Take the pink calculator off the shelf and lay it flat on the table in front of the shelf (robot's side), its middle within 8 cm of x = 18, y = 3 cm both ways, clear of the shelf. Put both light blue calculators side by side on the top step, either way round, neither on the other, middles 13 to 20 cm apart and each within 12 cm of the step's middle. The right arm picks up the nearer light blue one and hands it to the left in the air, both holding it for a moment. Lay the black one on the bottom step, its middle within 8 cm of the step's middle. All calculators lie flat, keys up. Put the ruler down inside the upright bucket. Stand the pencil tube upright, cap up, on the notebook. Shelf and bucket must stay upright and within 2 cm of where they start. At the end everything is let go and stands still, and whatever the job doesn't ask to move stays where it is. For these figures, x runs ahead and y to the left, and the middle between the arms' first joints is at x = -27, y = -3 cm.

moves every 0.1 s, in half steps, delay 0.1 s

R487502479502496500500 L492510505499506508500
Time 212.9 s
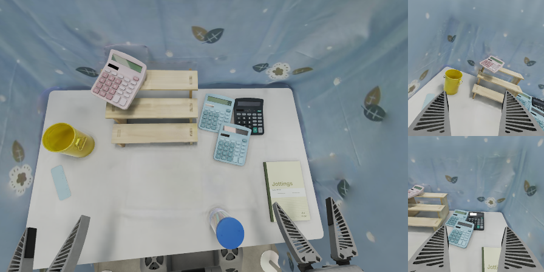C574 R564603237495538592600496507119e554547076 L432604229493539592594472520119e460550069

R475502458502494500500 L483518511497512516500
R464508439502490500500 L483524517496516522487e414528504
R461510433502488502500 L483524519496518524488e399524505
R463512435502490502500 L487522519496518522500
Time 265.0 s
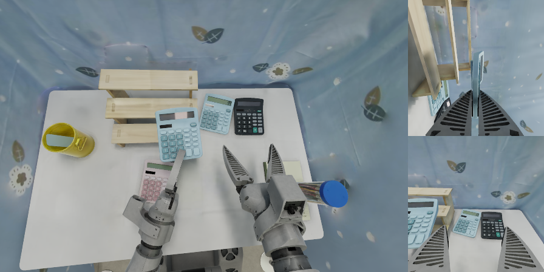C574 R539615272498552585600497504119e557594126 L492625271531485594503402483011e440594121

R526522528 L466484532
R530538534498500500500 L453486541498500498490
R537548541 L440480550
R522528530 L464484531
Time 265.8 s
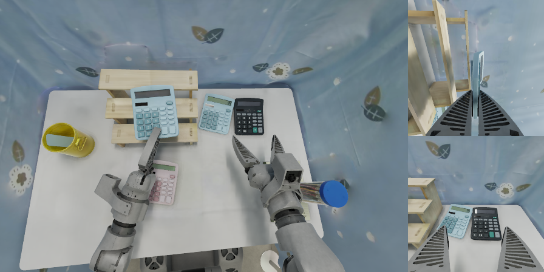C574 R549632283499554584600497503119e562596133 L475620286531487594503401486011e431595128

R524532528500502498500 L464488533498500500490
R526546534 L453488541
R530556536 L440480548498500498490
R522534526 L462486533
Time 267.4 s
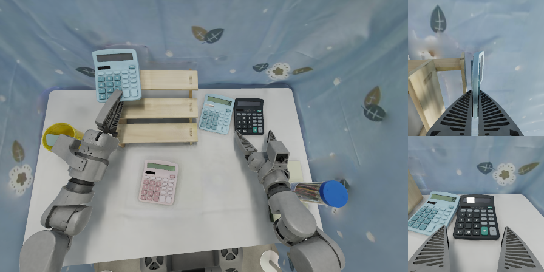C574 R558655295500555583600497502119e566597141 L449617311530491595503401489011e420592149

R504492506 L506506506
R504494506 L506506506
R504494506 L506506506
R504494506 L504504506
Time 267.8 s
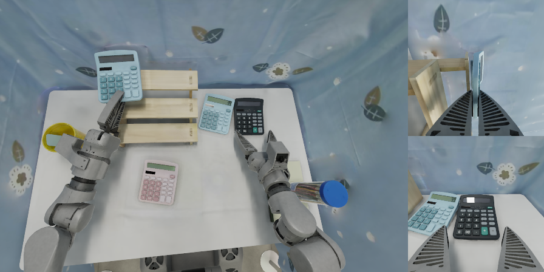C574 R558655295500555583600497502119e566597141 L449619312530491595503401489011e420592151

R504492506 L504504504
R504492506 L504500502
R504494504 L504498502
R504494504 L504498502
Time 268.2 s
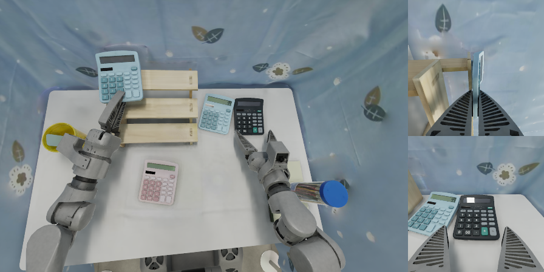C574 R558655295500555583600497502119e566597141 L449620312530490595503401489011e420592152

R504494504 L504498502
R504496504 L506498500
R502498502 L506498500
L504498500
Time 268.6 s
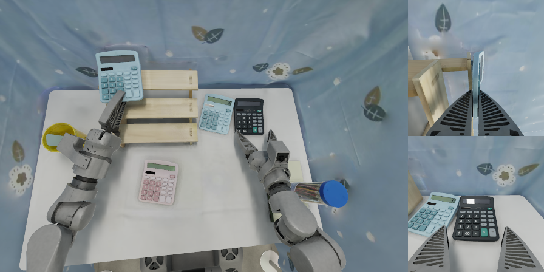C574 R558655295500555584600497502119e566597141 L449620312530490595503401489011e420592153

hold
hold
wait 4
R501508512 L500500500500500500514
R500516524 L500502500500500500507
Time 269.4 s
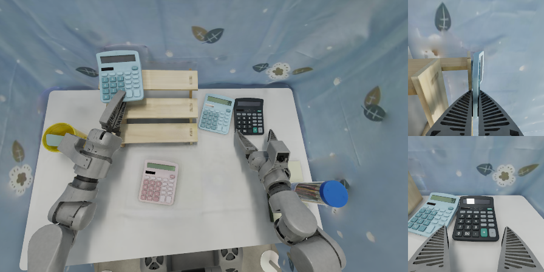C574 R559655296500555584600497502119e566597142 L450620312530490595502401489011e420592153

R497522538500502500500 L500504500500500500523
R491526543 L500506500498500500516
R489522537 L498504502498500502509
R490518531
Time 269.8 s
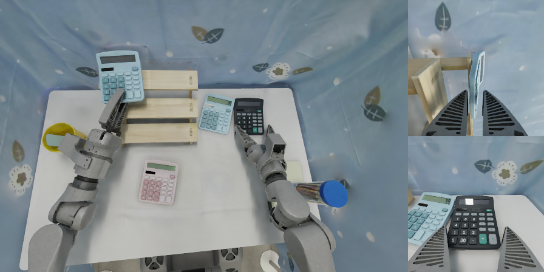C574 R560660304502555584600496500119e564598149 L450620312530490595502401489033e420592152

R490518527 L491504481
R490516525 L487506463
R491510513 L476510442
R490504505 L469508432
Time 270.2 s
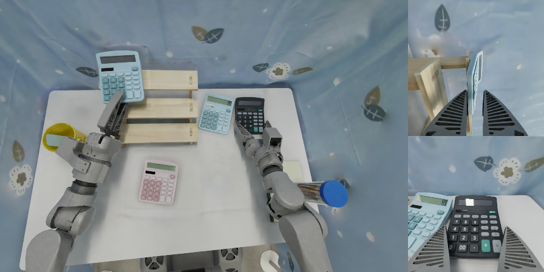C574 R560662308502555584600496500119e563598154 L449619308530489595502401488033e420592148

R490502499 L474508444
R490502499500498500491 L472504446
R490502497500498500491 L464494441
R490504497498500500493 L461494433
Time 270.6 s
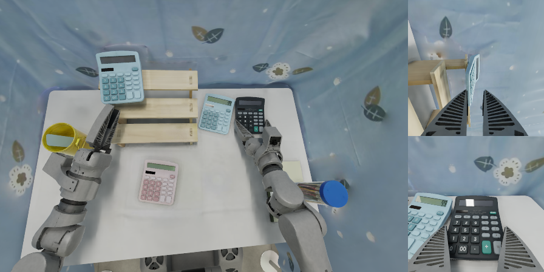C574 R559662309501554584600496501117e563598154 L443617296530489595502401488033e417591136

R490504497498500500494 L461494431
R490504497498498500494 L461494433
R492506495498498500505 L463492433
R492506495 L477498456
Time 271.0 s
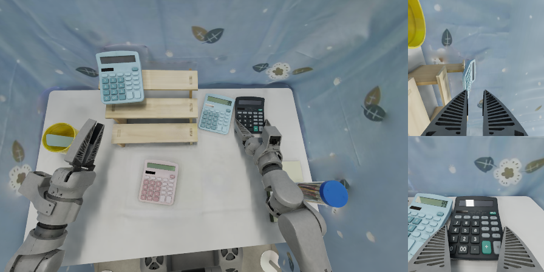C574 R559662309502555584600496500115e563598154 L435614283530490595503401489033e414587124

R497506486 L477496456
R504506474 L466486445
R510508467 L463484435e492474445
R510512475 L479494456e498486466
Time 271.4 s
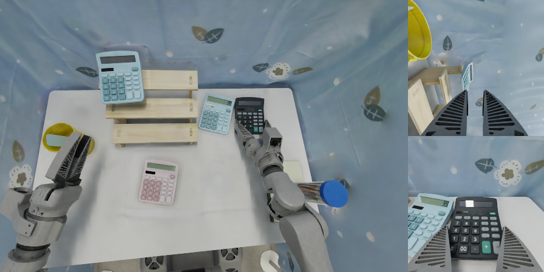C574 R560661307501554584600496501111e564598153 L430612275530490595503401489033e412584117

R508512474 L481494457
R510512471 L470486446
R515512465 L463486435
R510512475 L481494459
